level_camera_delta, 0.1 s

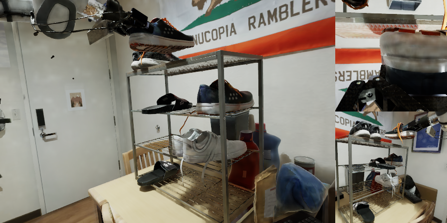R -66 -206 715, 69 31 65, -68 1 73, 77. Camera 524, -1 12 99, 100 7 0

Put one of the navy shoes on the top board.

R541489544503501499461
